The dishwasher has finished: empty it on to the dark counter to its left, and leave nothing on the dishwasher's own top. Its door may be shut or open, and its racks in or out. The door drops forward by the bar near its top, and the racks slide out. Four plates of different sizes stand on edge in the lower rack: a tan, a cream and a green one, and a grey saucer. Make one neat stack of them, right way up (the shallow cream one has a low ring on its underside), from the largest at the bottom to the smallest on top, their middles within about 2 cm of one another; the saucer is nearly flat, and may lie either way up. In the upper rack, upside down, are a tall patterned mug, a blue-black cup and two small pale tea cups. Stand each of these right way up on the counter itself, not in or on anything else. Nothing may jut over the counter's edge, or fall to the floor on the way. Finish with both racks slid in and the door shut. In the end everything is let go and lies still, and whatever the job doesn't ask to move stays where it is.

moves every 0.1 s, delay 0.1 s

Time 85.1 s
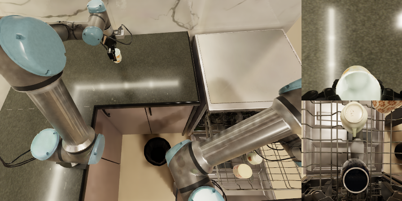C564 R645760312484599502401484500088 L432684417500600500500500400066

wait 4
R499504500498500499500 L500505500
R498508501 L500511500
R497514501497500499500 L500517500
R496517502497500499500 L500521499
R496519502497500499500 L500522499
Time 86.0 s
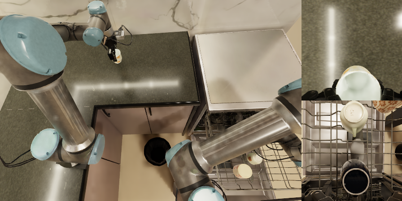C564 R645763312485599500401485500088 L432686417500600500500500400066

R496519501 L500522499
R497518501 L500521499
R497516501498500500500 L500518499
R497515501 L500513499
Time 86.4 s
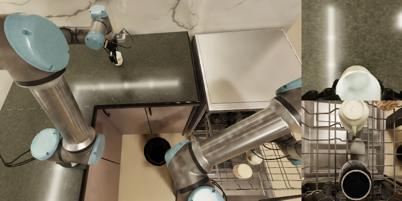C564 R644767312485599498401485500088 L432691417500600500500500400066

R497514501 L500509499
R498513501 L500505499
R498512500 L500503499
R498511500 L500502499
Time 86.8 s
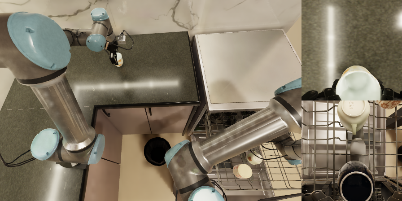C564 R643770312485599497401485500088 L432693417500600500500500400066

R498510500
R498509500
R498509500
R499508501
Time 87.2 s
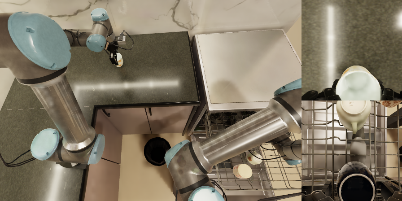C564 R643773312485599497401485500088 L432694417500600500500500400066

R499507501
R499506501
R499506501
R499505500
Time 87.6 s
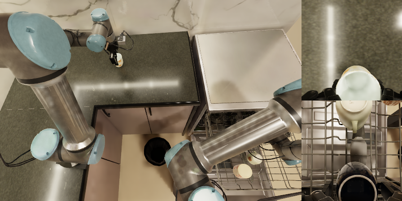C564 R643774312485599497401485500088 L432694417500600500500500400066

R499505500
R499504500
R499504500
R499504501
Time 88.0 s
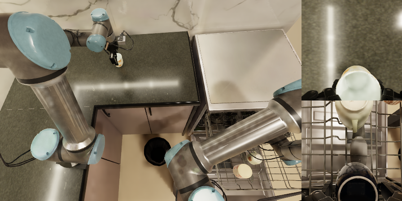C564 R643776312485599497401485500088 L432694417500600500500500400066

R499504501
R499504501
R499504501
R499504500
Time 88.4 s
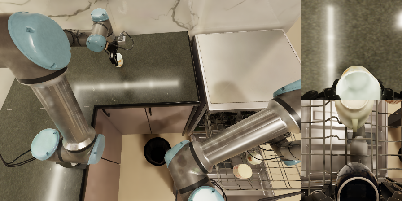C564 R642777312485599497401485500088 L432694417500600500500500400066

R499504500
R499503500
R499502500
hold
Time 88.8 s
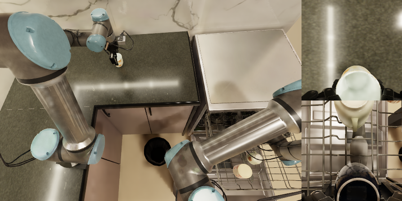C564 R642778312485599497401485500088 L432694417500600500500500400066

hold
hold
R500499501500500500460 L500500500500500500522
R500498501500500500460 L500500500500500500522
R500498501500500500460 L500500500500500500522
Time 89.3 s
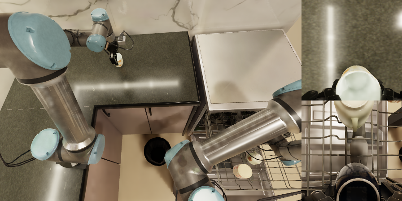C564 R642778312485599497401485500088 L432694417500600500500500400066

R500498500 L500500500500500500522
R500498500500500500460 L500500500500500500520
R500498500500500500460
R500496500500500500460 L500495500
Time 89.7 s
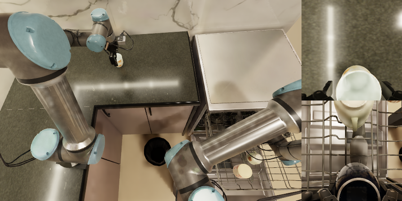C564 R642778312485599497401485500074 L432694417500600500500500400088

R501493500 L500491500
R501490501 L500485500
R502487501 L500480500
R502486501 L500478500
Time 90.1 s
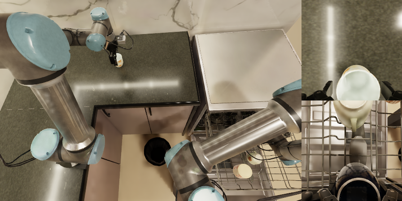C564 R642776312485599497401485500074 L432692417500600500500500400088

R502485501 L500476500
R502487500 L500480500
R502487500 L500479500
R502487500 L500479500
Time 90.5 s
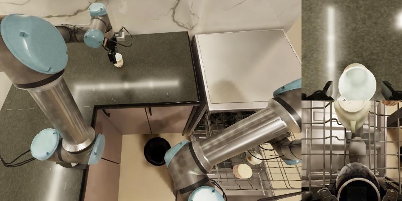C564 R642774312485599497401485500074 L432687417500600500500500400088

R502486500 L500477500
R502486500 L500476500
R502485500 L500475500
R502486500 L500477500
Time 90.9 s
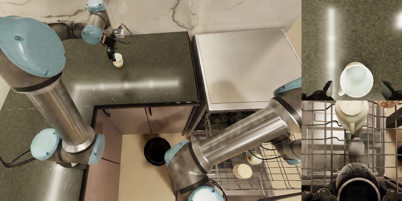C564 R642771312485599497401485500074 L432682417500600500500500400088

R502489500 L500482500
R502492500 L500488500
R502495500 L500493500
R502496500 L500496500
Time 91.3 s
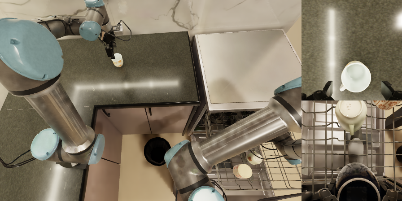C564 R642768312485599497401485500074 L432677417500600500500500400088

R501498500 L500498500
hold
hold
hold
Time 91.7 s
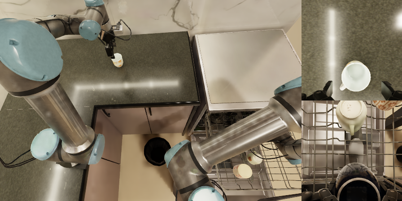C564 R642768312485599497401485500074 L432677417500600500500500400088

R498500499
R492499498500501503490
R482497495500502507490
R470494491500504512490
R456491488500506517490
R442486484500508522490
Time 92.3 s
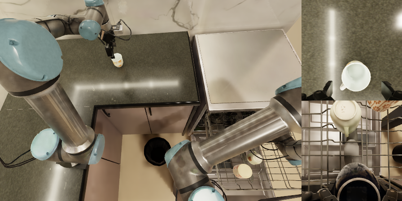C564 R638767311478598498402478502074 L432676417500600500500500400088

R430479482501510526490
R418471481501513531490
R408461481501515535490
R400451482500518538490
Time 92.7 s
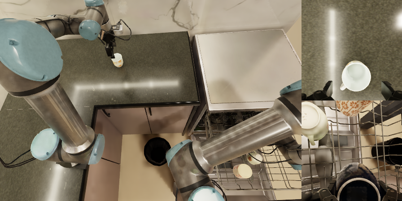C564 R623763307460592501409460509074 L432676417500600500500500400088

R395439485500520541490
R392428488499523544490
R392417493499525546490
R418433496498520535490
